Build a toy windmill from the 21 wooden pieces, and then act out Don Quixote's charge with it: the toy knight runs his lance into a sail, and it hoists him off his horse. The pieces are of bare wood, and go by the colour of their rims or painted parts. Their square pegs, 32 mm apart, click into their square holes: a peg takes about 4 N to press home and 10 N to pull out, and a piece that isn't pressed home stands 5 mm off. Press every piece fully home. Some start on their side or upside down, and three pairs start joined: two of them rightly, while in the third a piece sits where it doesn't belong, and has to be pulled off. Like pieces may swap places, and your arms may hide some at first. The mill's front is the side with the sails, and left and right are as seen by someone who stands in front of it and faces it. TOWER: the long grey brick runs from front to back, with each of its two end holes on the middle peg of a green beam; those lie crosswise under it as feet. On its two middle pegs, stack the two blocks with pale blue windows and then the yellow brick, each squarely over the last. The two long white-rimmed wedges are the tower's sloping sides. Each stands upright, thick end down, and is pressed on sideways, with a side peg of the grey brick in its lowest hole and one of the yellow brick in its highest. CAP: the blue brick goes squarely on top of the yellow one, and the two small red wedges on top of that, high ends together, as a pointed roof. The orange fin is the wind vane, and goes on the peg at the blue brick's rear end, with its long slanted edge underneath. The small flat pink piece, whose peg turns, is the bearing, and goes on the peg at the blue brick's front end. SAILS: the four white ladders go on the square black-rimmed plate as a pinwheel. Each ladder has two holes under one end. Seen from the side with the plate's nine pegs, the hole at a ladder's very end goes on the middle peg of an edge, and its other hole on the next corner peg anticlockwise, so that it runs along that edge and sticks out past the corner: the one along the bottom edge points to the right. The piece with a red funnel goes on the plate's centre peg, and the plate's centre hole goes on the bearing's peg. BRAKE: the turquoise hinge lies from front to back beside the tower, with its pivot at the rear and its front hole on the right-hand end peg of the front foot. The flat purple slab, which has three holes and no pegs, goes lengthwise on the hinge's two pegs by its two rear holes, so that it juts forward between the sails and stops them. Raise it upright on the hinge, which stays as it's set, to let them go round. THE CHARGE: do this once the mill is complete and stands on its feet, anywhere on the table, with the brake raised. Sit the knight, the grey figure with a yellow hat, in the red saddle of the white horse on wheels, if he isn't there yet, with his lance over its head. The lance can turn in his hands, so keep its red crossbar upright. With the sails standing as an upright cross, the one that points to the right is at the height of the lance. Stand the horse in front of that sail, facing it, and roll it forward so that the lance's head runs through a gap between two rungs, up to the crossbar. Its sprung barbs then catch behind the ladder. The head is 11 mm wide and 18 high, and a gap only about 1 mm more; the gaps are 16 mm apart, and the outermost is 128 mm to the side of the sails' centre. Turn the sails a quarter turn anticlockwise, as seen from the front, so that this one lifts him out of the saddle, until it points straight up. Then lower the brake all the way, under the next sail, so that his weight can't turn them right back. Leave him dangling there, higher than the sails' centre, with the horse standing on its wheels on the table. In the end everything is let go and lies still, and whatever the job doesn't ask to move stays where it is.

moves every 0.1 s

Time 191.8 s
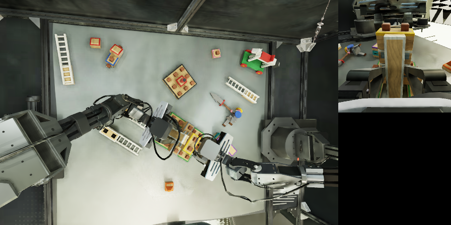C604 R558659219460590519452498412031 L545658227584526453549500587031

R503503498
R503503498
R503503497
R503502496
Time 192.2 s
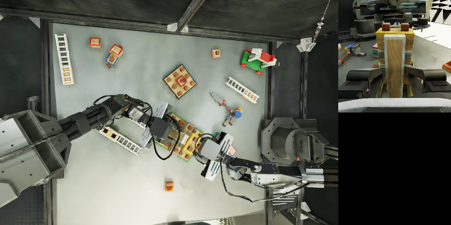C604 R558659219460589520452497413031 L545658227584526453549500587031

R503502496
R503503496
R503502496
R503501496
R502502495
R502501496
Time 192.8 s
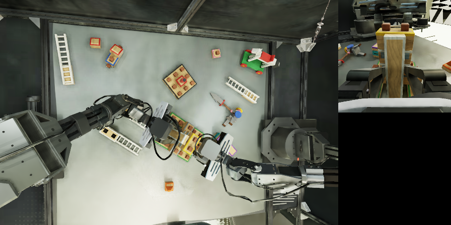C604 R558659219460589520451497413031 L545658227584526453549500587031

R502500498
R501500499
R500499500 L500500502
R500499501 L501500503
R499498501 L500500502
R498498502 L500500503
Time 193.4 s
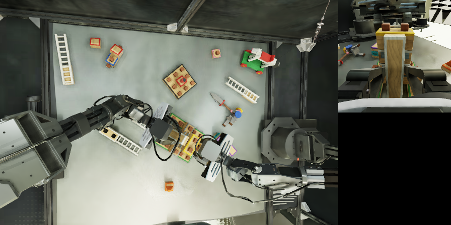C604 R558659219459589519452497412031 L545658227584526452549500587031

R497499504 L500500502
R496498505 L500501502
R495497507 L501499502
R494498508 L500500502
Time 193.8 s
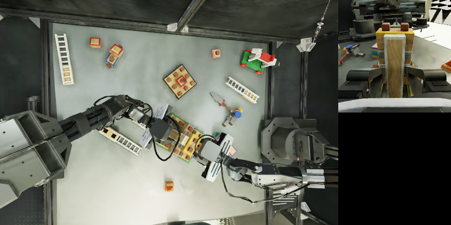C604 R558659219460590519453497412031 L545658227584526452549500587031

R494498509 L501500503
R494498509 L500500502
R495499509
R495499508
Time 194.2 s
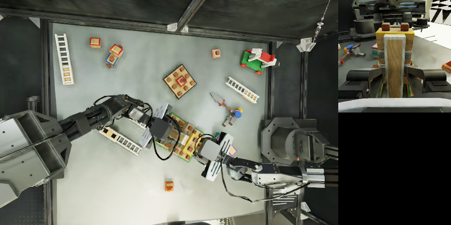C604 R558659219460590519453497412031 L545658227584526453549500587031

R495499509
R495500509
R495500509
R495500509
R496501509
R496502509
R496502508
R496503508
R496502508
R497503508
R497503507
R498503507
R498504506
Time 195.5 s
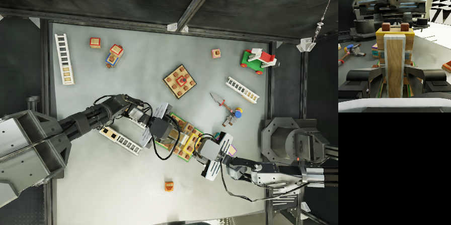C604 R558659219459589519453497412031 L545658227584526453549500587031

R498504505
R499504505
R499504504
R499504504
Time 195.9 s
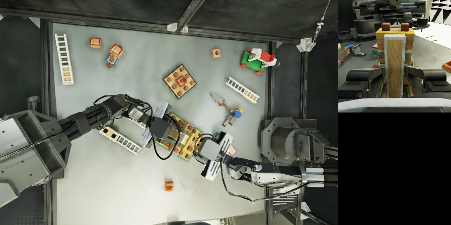C604 R557659219459589519453497412031 L545658227584526453549500587031

R499503503
R499503502
R499503502
R499503502
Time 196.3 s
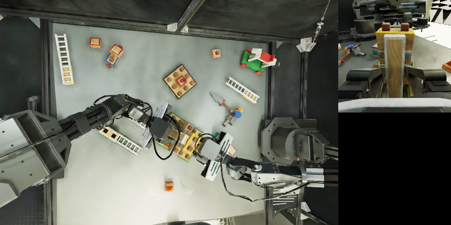C604 R557659219459589519452497412031 L545658227584526453549500587031

R499502501
R499502501
R499502502
R499501501
hold
R499500501
hold
R499499502
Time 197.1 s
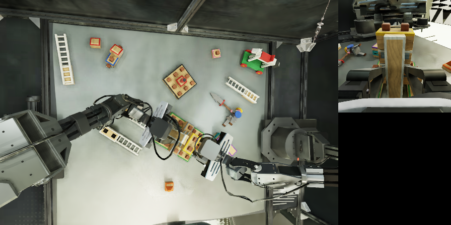C604 R558659219460589519452497412031 L545658227584526453549500587031

R499499502
R499499501
R499498502
R499497503
R499497503
R499497503
R498497504
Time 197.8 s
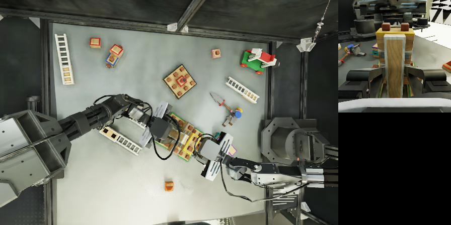C604 R558659219460590519452498412031 L545658227584526453549500587031

R498498504
R498498504
R498498505
R498498506
R498498506
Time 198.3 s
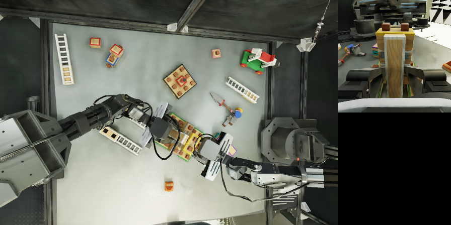C604 R558659219460590519453498412031 L545658227584526453549500587031

R498499506
R498498506
R498499506
R500500500500500500490
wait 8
R501500499
R502500499
R503500498
R504500497
R505500497
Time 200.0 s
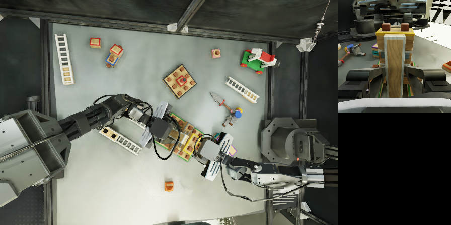C604 R558659219460589520453498412031 L545658227584526453549500587031

R506500496
R506500496
R506500498
R505501497
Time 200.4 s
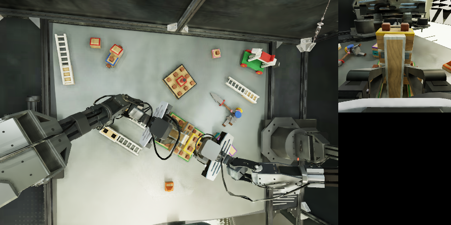C604 R558659220460589520453498412031 L545658227584526453549500587031

R504500496
R505500497
R505500497
R504501497
R502500497
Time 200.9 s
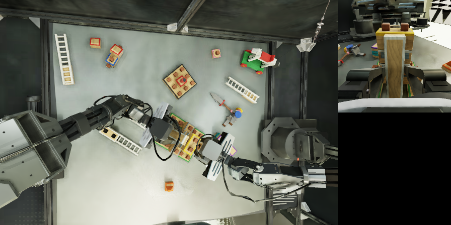C604 R559659219460589520453498412031 L545658227584526453549500587031

R501500498
hold
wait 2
R500500500
R499500499500501500490
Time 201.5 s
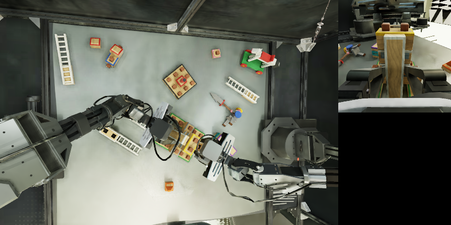C604 R559659219460590519452498412031 L545658227584526453549500587031

R498500499500503500490
R497500498500504500490
R496500498500504500490
R494500498500504500490
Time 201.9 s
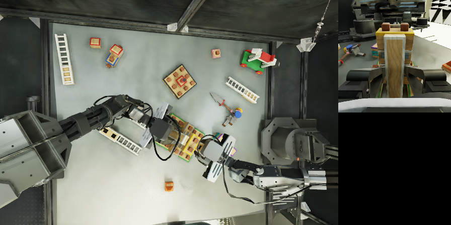C604 R559659218461590521449498414031 L545658227584526453549500587031

R494501498500503500490
R494501498500502500490
R495501499
R496501500
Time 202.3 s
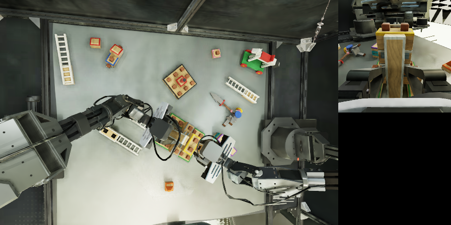C604 R559658218461590522447498415031 L545658227584526453549500587031

R496501500
R496501500
R497501500
hold
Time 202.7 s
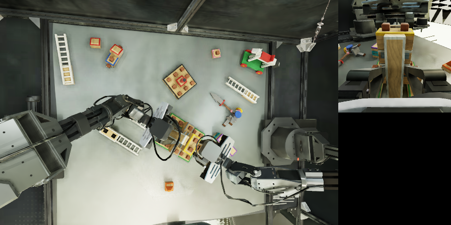C604 R558659218462590522447498415031 L545658227584526453549500587031

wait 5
R499500500
R499499501
R499499501
R498500501
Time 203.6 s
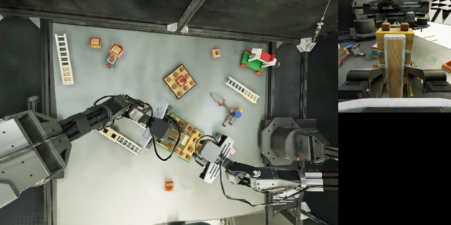C604 R558659218461590522446498416031 L545658227584526453549500587031

R498500502
R498500502
R498499503
R497499503
R497499501500500501490
R500500500500500500490
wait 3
R498501502
R498500503
R496500503
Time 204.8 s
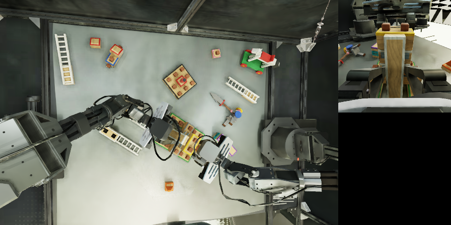C604 R557659218462590522446498416031 L545658227584526452549500587031

R496500503
R496500503
R497500503
R497500502
R497500502
R498500502
R498500502
R498500502
R499500503
R498500502
R498501502
R499501503
R498501502
R498501502
R498500502
R498500502
R499500502
R499500503
R499500503
R498500503
R499501503
R499501504
R499501503
R499502503
R499502503
R499502502
R499502503
R499502502
R498501502
R498501501
R498501501
R499500501
R499500500
R499499501
R499499502
R499499502
R499499502
R499499503
R499499503
R500499503
R500499504
R500499504
R500499504
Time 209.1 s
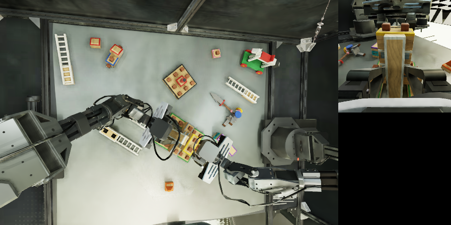C604 R557659218462590522446498416031 L545658227584526452549500587031

R500500504
R501501504
R501500504
R501502504
R502502504
R502502503
R501502503
R501502503
R501502502
R502503502
R502502501
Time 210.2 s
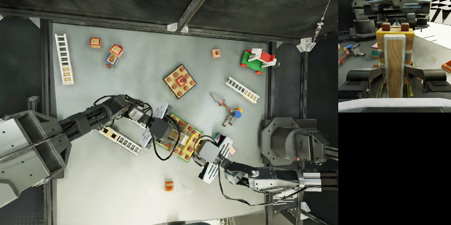C604 R557659218462590522447498415031 L545658227584526452549500587031

R502502500
R502502500
R502503499
R501502500
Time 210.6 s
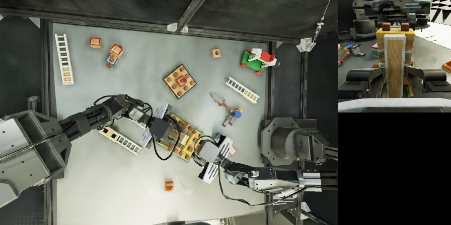C604 R557659218462590522446497416031 L545658227584526453549500587031

R501502500
R500501501
R500501501
hold
R499500501
R498499501
R498499501
R498499501
R498498502
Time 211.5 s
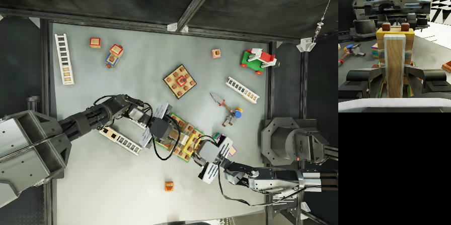C604 R557659218462590522446498416031 L545658227584526453549500587031

R498498502
R497497503
R497497503
R497497504
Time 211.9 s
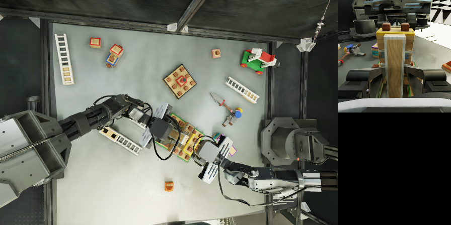C604 R557659218463590521446498416031 L545658227584526453549500587031

R497497504
R498497504
R498497505
R498497505
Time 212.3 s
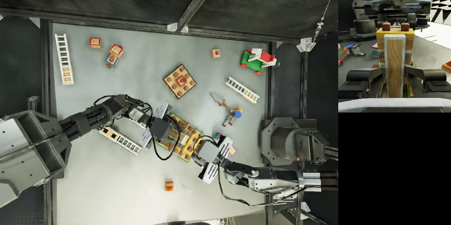C604 R557659218463590521447498415031 L545658227584526453549500587031

R498497506
R498497506
R498497506
R499498506
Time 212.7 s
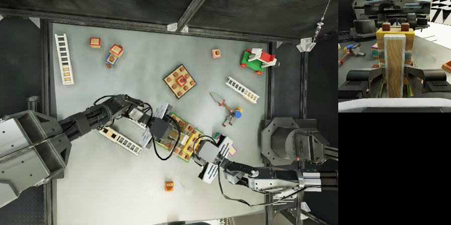C604 R557659218462590521447498415031 L545658227584526453549500587031

R499498506
R499498507
R499499506
R499499506
R500500506
R500500506
R500500505
R500501505
R501501504
R501502504
R501501503
R502502502
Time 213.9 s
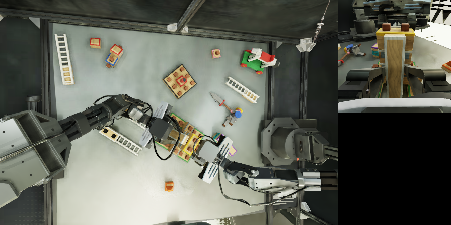C604 R557659218462590521447498415031 L545658227584526453549500587031

R502502502
R502501501
R502501500
hold
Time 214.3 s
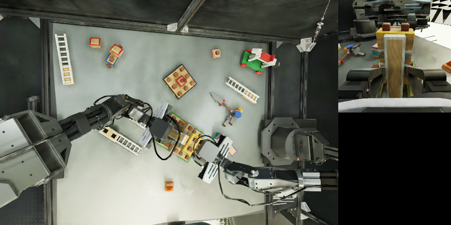C604 R557659218462590521446498416031 L545658227584526453549500587031

hold
R501501500
R500500501
R500499500
hold
R499498500
R499498500
R498497500
R497497501
R496497502
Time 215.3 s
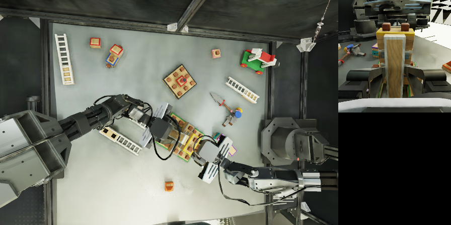C604 R557659218462590522446498416031 L545658227584526453549500587031

R495497503
R495496504
R495496504
R495496504
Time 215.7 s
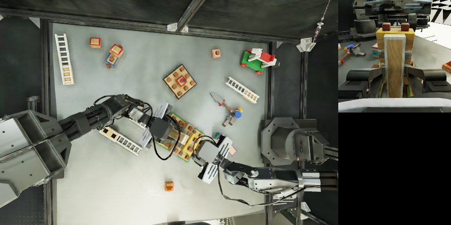C604 R557659217463590521447498415031 L545658227584526453549500587031

R495495505
R496496505
R496495506
R496495506
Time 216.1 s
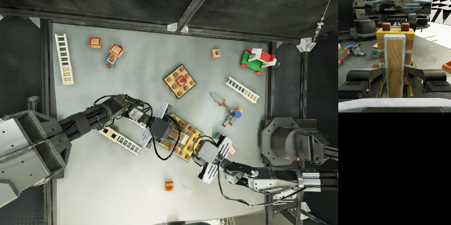C604 R557659218463590521447498415031 L545658227584526453549500587031

R497495507
R497495507
R497496507
R497496507
R497496508
R497496508
R498497508
R498497508
R498498507
R499498508
R499498508
R499499507
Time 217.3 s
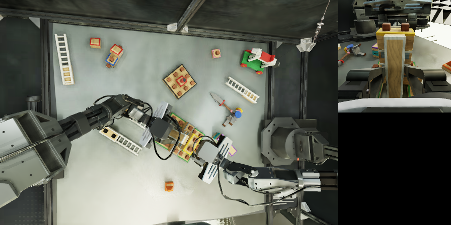C604 R557659218463590521448498415031 L545658227584526453549500587031

R499498507
R500499506
R500499506
R500499505
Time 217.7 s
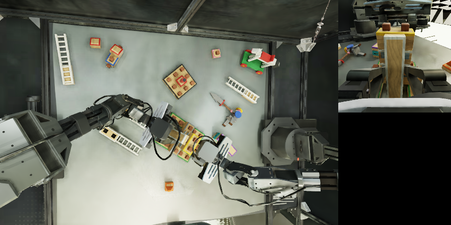C604 R557660217462590521448498415031 L545658227584526453549500587031

R501499505
R500499505
R500499504
R500499503
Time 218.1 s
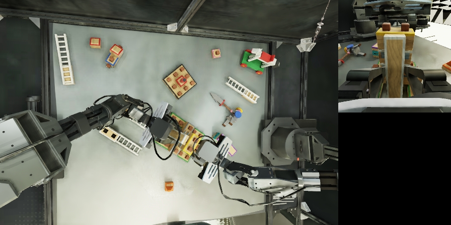C604 R557660218462590521447498415031 L545658227584526453549500587031

R500499503
R500498503
R500498502
R500498502
R500498502
R499497502
R499497502
R498496502
R498495502
R498495503
R497495503
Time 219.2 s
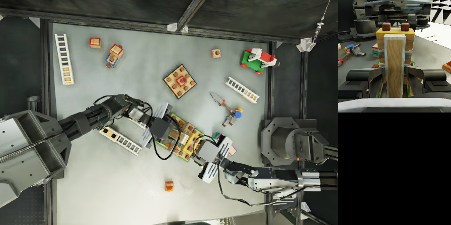C604 R557660218462590521447498415031 L545658227584526453549500587031

R497494503
R496494502
R496493503
R496494503
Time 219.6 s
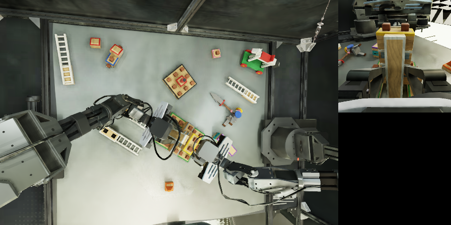C604 R557659218463590522447498415031 L545658227584526453549500587031

R496494504
R496494504
R496494505
R496494505
R496494506
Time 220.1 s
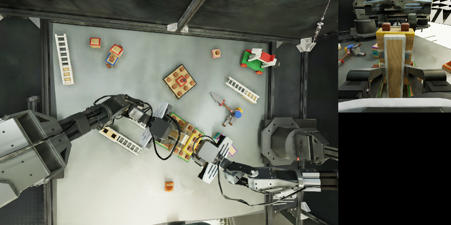C604 R557659218463590522447499415031 L545658227584526453549500587031

R497494506
R497495506
R497494506
R497495507
R497496507
R497495507
R497496507
R500500500500500500490
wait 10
R500500500
R501500499
R502499499
R503499498
R504500497
R504500497
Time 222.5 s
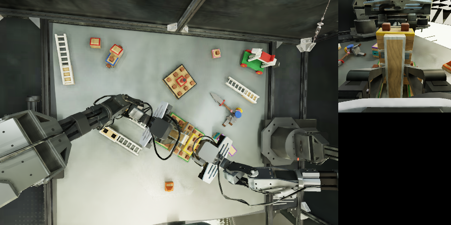C604 R557659218463590522448499415031 L545658227584526453549500587031

R504500497
R504499497
R504500497
R504500497
R503500497
